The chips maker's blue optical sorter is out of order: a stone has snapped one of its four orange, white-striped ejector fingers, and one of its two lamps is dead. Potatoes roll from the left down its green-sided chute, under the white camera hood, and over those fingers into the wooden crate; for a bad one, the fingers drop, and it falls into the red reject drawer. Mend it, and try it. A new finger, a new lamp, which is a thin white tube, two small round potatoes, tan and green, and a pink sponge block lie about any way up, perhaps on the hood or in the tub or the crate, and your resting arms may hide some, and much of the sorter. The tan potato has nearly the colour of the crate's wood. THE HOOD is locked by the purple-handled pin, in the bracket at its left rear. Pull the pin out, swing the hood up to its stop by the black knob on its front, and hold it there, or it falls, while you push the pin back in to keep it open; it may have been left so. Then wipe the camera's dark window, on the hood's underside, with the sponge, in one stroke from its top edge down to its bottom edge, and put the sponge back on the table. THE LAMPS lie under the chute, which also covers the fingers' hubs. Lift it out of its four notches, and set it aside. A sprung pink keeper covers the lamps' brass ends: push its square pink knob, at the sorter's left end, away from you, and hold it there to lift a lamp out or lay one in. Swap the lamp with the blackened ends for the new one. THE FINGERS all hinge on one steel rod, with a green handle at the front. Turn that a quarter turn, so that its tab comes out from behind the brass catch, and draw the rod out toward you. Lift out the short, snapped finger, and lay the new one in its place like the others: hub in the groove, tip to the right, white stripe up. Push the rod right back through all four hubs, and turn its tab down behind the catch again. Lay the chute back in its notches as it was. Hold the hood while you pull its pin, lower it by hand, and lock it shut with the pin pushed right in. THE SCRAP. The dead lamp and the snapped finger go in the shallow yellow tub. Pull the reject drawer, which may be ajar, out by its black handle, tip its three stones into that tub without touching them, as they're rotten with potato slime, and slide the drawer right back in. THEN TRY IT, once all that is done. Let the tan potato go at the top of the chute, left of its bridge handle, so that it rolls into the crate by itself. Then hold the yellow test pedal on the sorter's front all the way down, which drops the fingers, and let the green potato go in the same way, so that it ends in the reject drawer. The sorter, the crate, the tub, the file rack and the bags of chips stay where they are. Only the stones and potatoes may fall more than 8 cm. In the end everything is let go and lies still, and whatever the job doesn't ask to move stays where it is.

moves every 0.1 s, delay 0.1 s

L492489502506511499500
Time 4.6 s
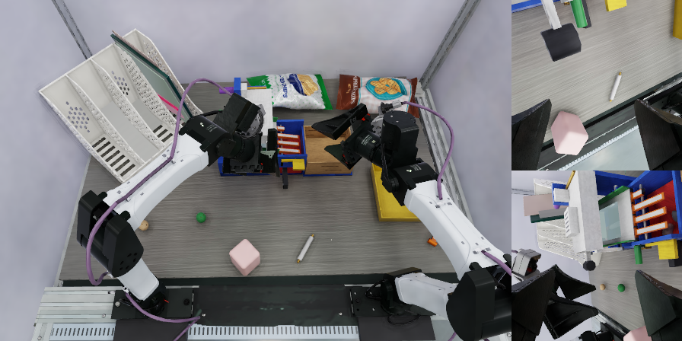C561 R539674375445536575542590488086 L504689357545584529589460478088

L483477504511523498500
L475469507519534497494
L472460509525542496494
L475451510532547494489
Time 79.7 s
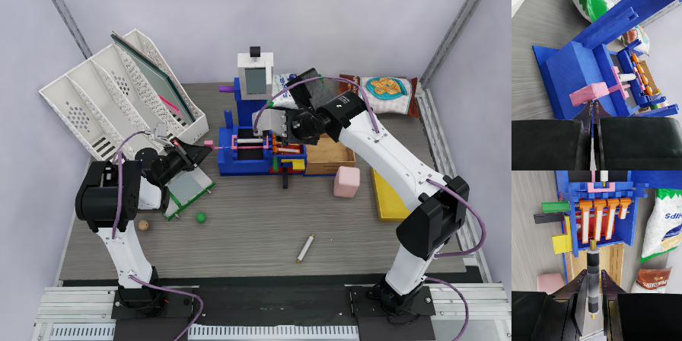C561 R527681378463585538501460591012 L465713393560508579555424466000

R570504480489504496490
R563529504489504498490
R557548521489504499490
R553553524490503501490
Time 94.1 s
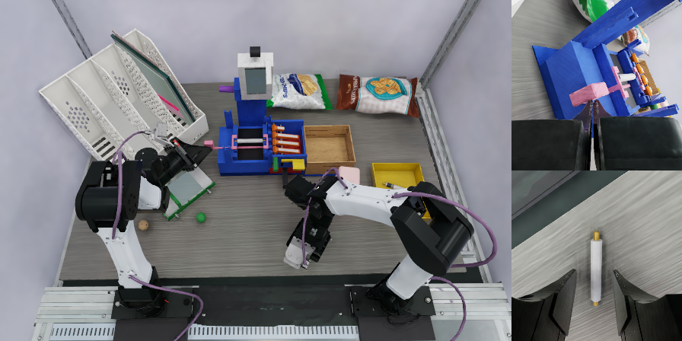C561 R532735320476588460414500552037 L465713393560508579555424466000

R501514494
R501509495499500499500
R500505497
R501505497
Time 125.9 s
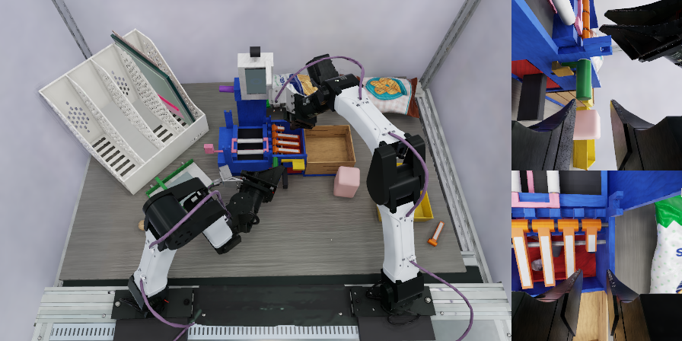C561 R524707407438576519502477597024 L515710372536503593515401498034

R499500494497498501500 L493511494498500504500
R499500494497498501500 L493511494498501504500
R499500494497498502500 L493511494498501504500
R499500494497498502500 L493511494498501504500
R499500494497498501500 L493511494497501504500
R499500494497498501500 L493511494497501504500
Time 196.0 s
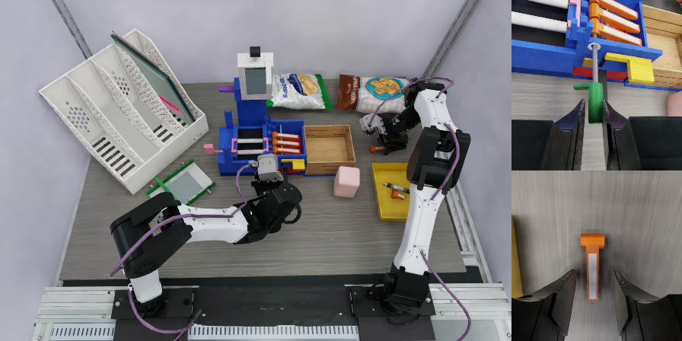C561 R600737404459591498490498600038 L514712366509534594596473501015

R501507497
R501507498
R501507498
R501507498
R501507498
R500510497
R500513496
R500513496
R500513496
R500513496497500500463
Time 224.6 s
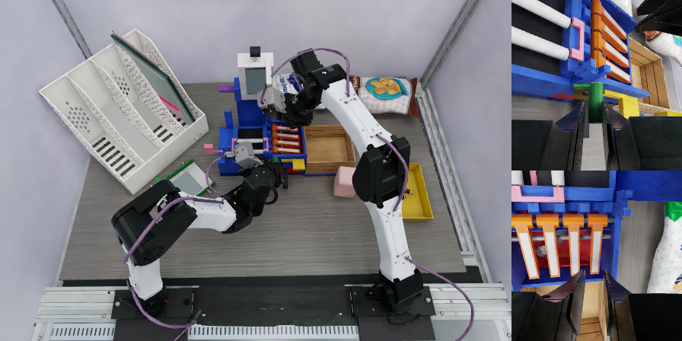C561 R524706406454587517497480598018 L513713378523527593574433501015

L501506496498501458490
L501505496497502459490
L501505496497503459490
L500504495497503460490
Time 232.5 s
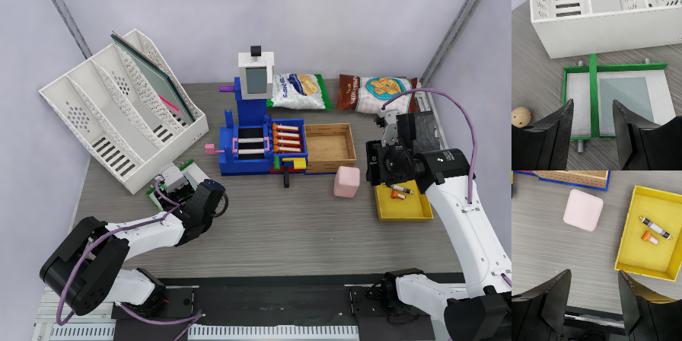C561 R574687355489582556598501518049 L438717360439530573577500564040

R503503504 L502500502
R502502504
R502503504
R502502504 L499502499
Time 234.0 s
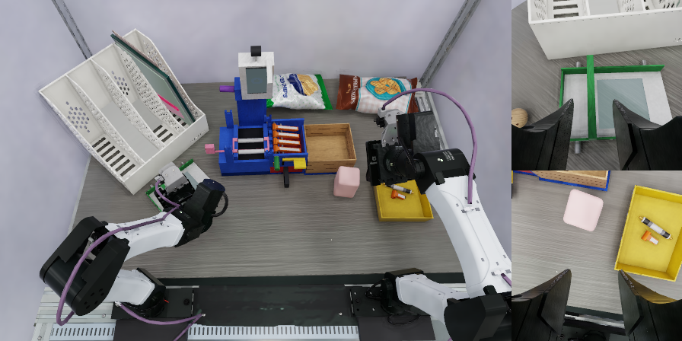C561 R574687355489582556598501518049 L438717360439530574577499564040

R502502504
R502502504
R502501503
R502500503
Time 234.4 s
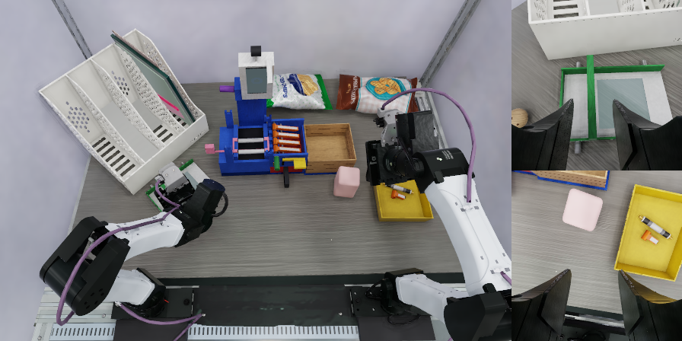C561 R574688355490583555598500517049 L438717360439530574577499564040

R502501503
R502500503
R502501503
R502501503
R502501503
R502501503
R502501503
R502500503 L496509500498499500496
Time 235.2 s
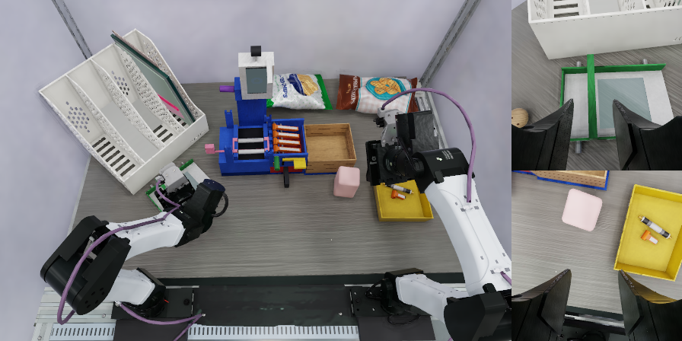C561 R574688355490583555599500517049 L438717360439530574577500564040

R501500503 L492518501497499501500
R500499502 L491524503497498501500
R500499502 L491524506
R500498502 L495520510501498497500
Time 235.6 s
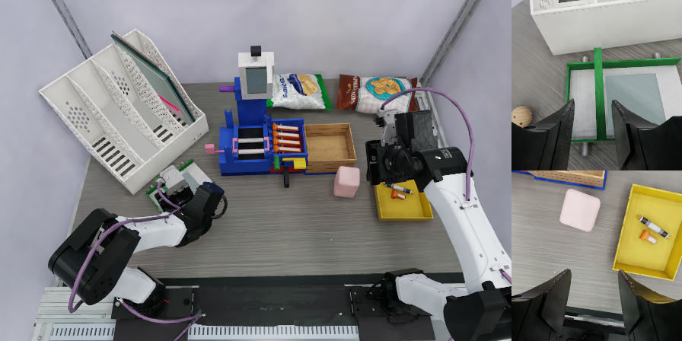C561 R574688355491583555599499517049 L435723359437530571576505565038

R500498502 L497518512503499495500
L500511511503500495500
L503505509503501495500
R499498501 L505499508503501496463
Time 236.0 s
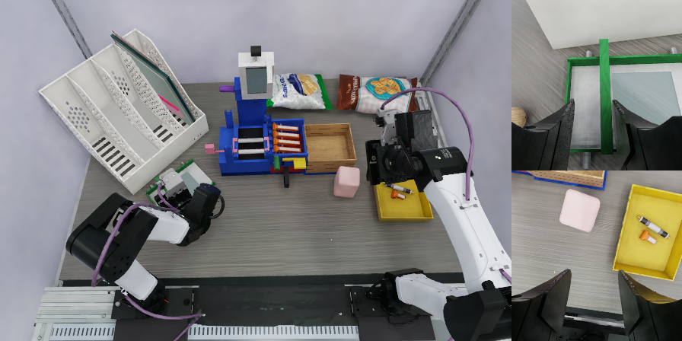C561 R574688355491583555599499517049 L433729360435531570574505567038

R499498501 L504498506502501496463
R500498501 L503499504501501497475
R500498501 L502500503500501498491
R500498501 L502500503500501498491
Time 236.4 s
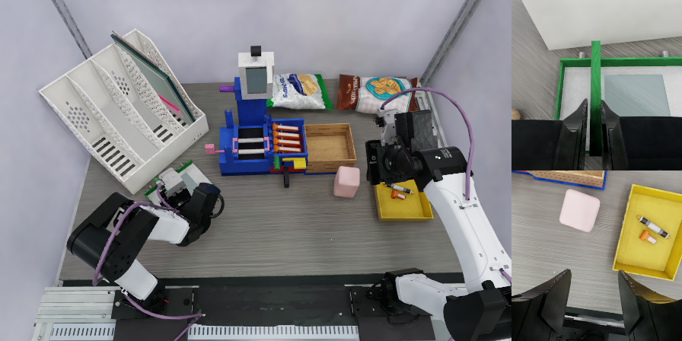C561 R574688355491583555599499517049 L434728361436531570574503567010

R499498501 L502500503500501498491
R499498501 L504487507501501497491
R499498501 L506473510502501497491
R500498501 L508456508503500497491
R500498501 L509441508505499497491
L522436500504502497491
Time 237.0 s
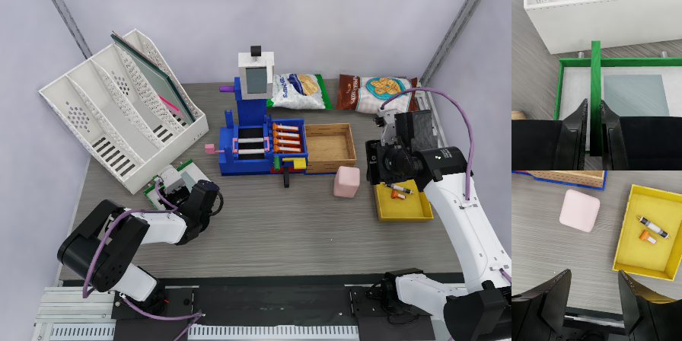C561 R574688355491583555599499517049 L434723362437531571575503566010

L532439489500505498491
L532449480497506500491
L522456475496504502491
L509453470498501503491
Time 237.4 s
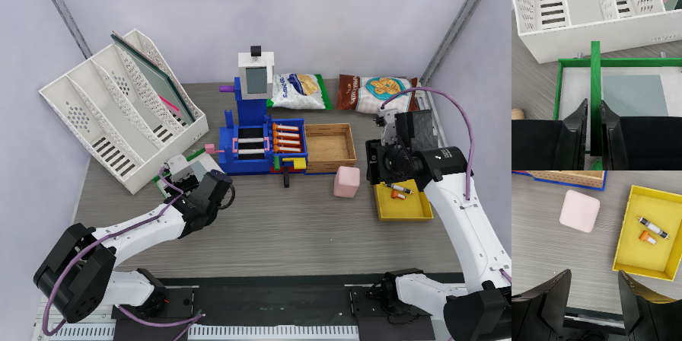C561 R574688355491583555599499517049 L445708361444534576581501559010

L510443468500503501491
L513433467499506500491
L510430467497508501491
L521435485495512504491
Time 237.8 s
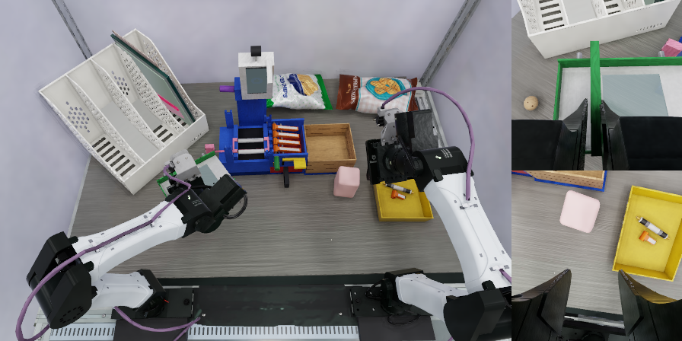C561 R574688356491583555599499517049 L453694353451538578585503552010

L534443503493516506491
L543448516492519507491
L549451521492521508491
L550451526493523507491
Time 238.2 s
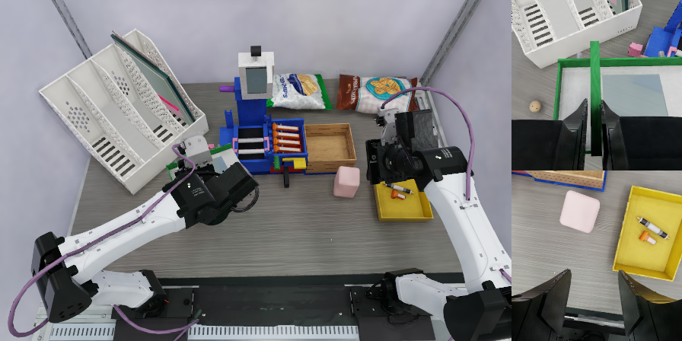C561 R574688356491583555599499517049 L465676354463542583593511536010

L552449530495524506491
L549465544496523504491
L546481556497521503491
L538494569498519503491
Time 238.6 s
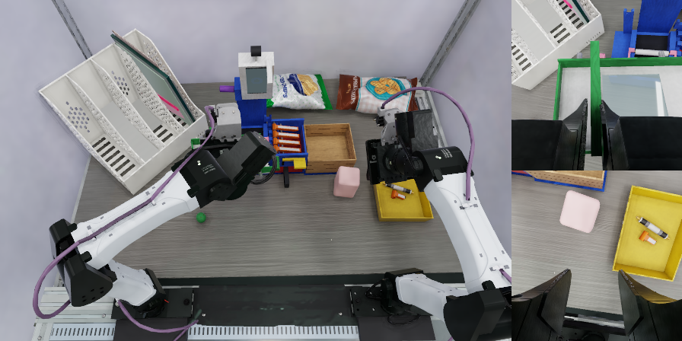C561 R574688356491583555599499517049 L478668363476546586597518517010

L536496575501520502491
L531502570503518500491
L526507564505517498491
L520505550506512496491
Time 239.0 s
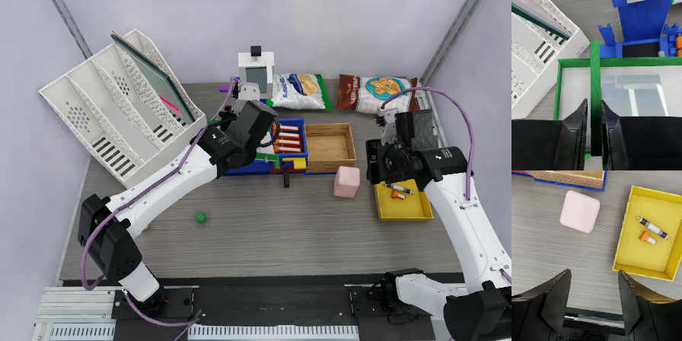C561 R574688356491583555599499517049 L483677382483551584596528502010

L517503540507509495491
L514497525507506494491
L512492515506504494491
L511483510507503493491
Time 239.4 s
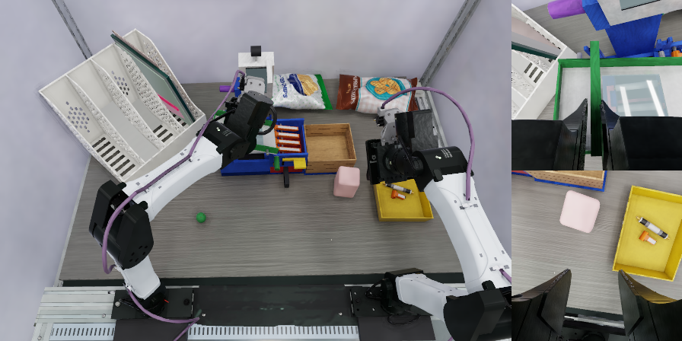C561 R574688356491583555599499517049 L486682392489551585596529495010

L510477509508501491491
L509479508507501492491
L508480507507501492491
L508481507506501493491
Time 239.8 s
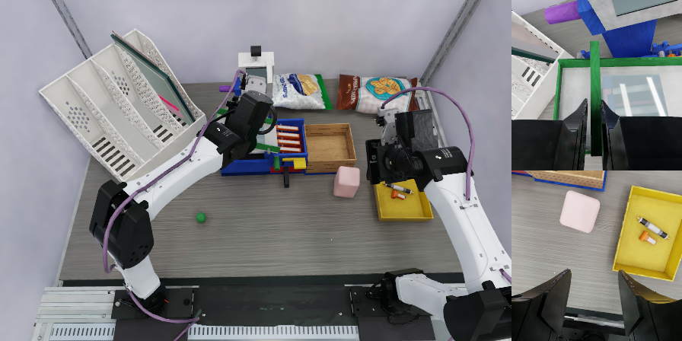C561 R574688356491583555599499516049 L487682393490550586596528494010

L507481506506501493491
L507481506506501493491
L507481506506501493491
L507481506506500493491
L506482506506500493491
L506482506506500493491
L506482506506501493491
L506482506506500493491
L506482505506500493491
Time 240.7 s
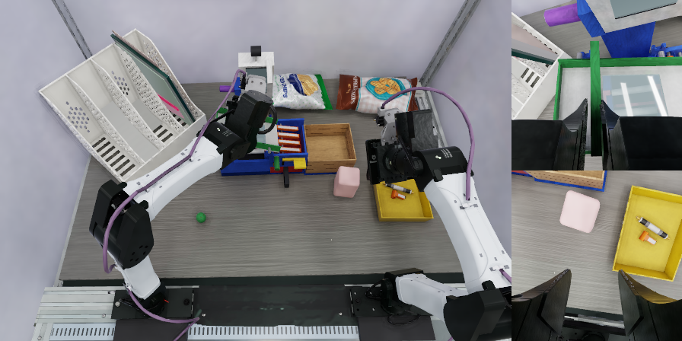C561 R574688356491583555599499516049 L487681393491549587596528494010

L506482505505500494491
L506482505505500494491
L506482505505500494491
L506482505505500494491
L506482505505500494491
L506482505505500494491
L505483505505501494491
L505484505505501494491
L504488503504500495491
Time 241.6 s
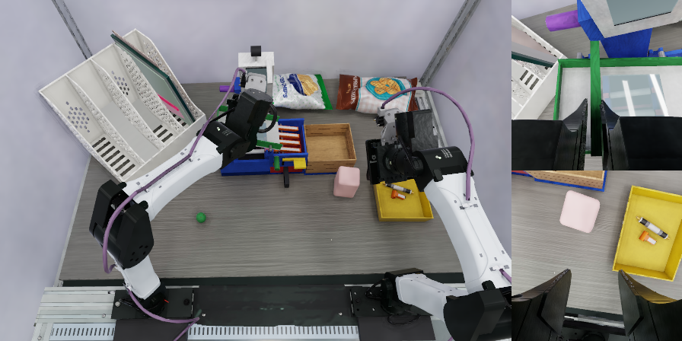C561 R574688356491583555599499516049 L488680394492548588596526495010

L502490501503500497491
L500491501502500497491
L500491500502500497491
L500492500502500498491
L498481498503499495491
L497470496504498493491
L497471496504498493491
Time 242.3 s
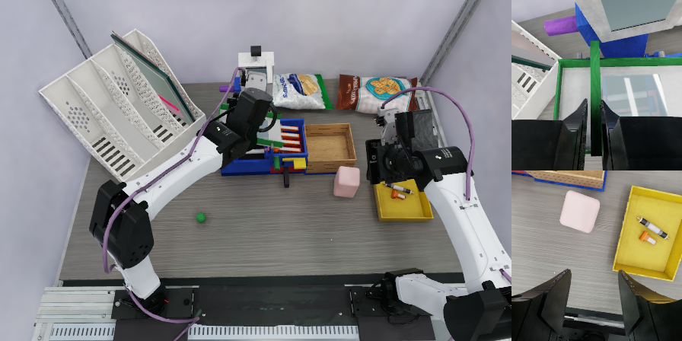C561 R574688356491583555599499516049 L489679395493547588597524495010

L496474495503499494491
L496486495501499497491
L497494497501500499491
L498499498
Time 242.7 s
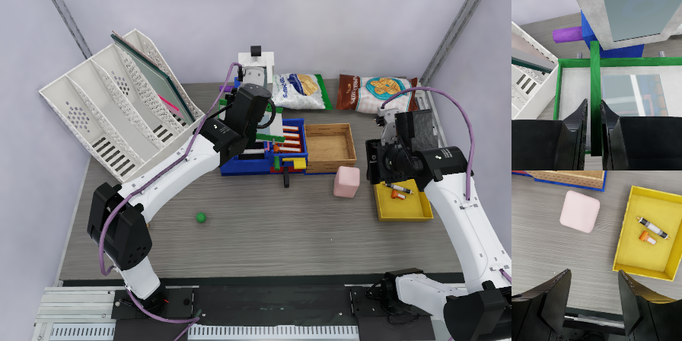C561 R574688356491583555599499516049 L489675395494545589598521496010

L498501499500500501491
L498504499
L499507500499501502491
L499509500
L499509500
L499509500
L499509500
L499509500
L499509500
L499508500
L499506500
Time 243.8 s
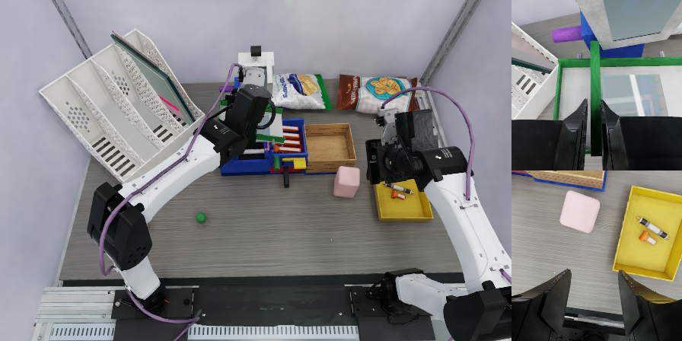C561 R574688356491583555599499516049 L489676395494545589598521496010

L499504500
L499503500
L498503499
L498503499
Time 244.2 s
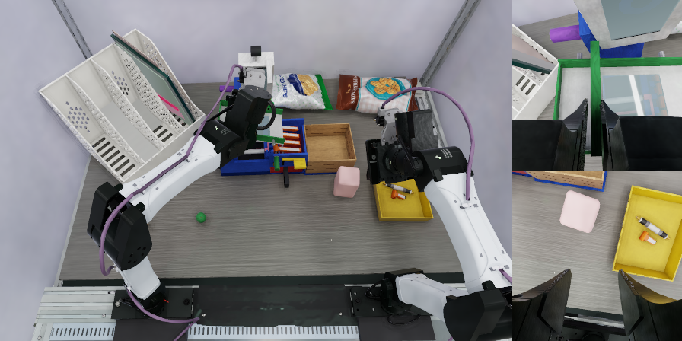C561 R574688356491583555599499516049 L489676395495545589598522495010

L498503499
L498503499
L498503499
L498503499
L498502500
L498502500
L499502499
L499502499
L499502499
L499502499
hold
L499502499
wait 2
L497507502499500501491
L495513505498500502491
L494516508498500502491
L496515511
L498513511
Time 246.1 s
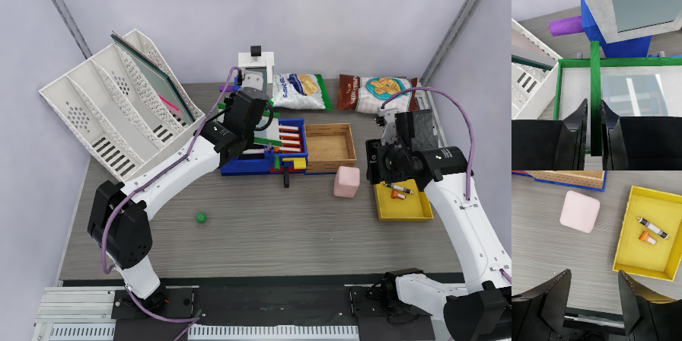C561 R574688356491583555599499516049 L487680396493547588597524495010

L500512510500500500491
L502510507
L503510506
L503514506
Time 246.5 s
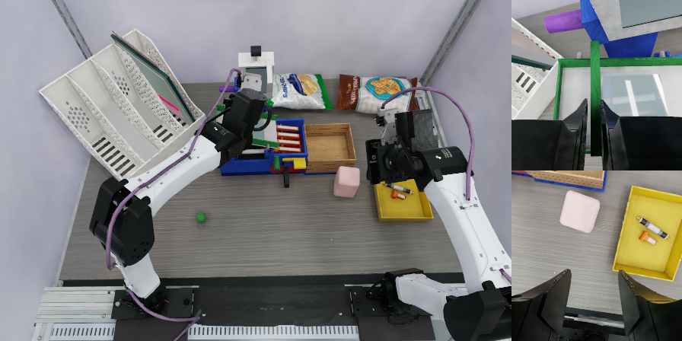C561 R574688356491583555599499516049 L486684397492548587597525495010

L503517506
L503516506
L502514507
L502509506
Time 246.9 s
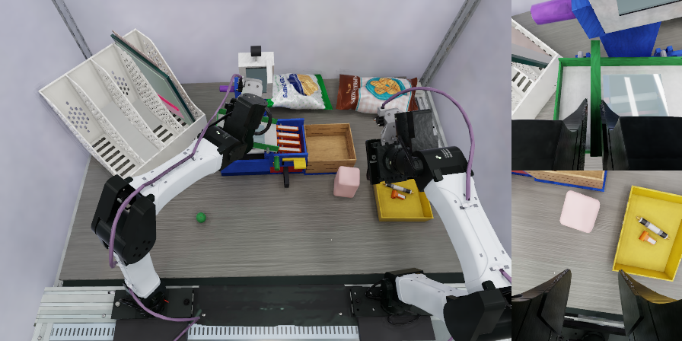C561 R574688356491583555599499516049 L486688397493549587597525494010

L501506505
L503493510504500498491
L505484516505499496491
L502488511507499497491
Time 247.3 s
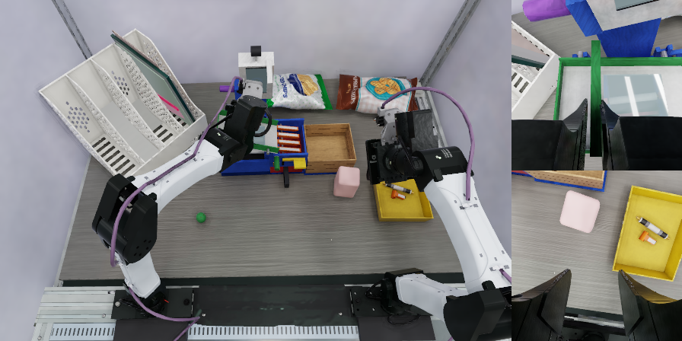C561 R574688356491583555599499516049 L486690398493549587597525494010

L500491505509498498491
L499494504511497498491
L500496503512497497491
L500497503512497498491
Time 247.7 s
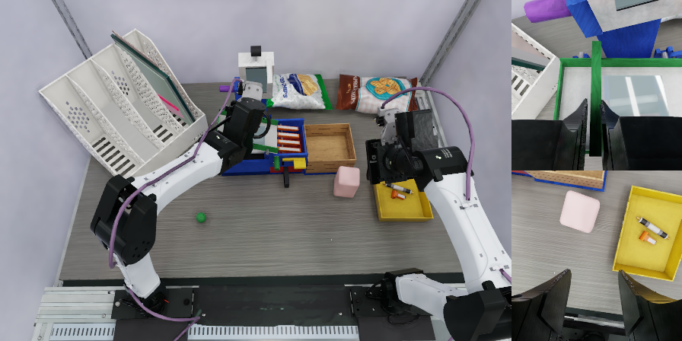C561 R574688356491583555599499516049 L486690398493544590597524495010

L501498500511498499491
L500499498510498500491
L499500497509499501491
L499502497508500503491
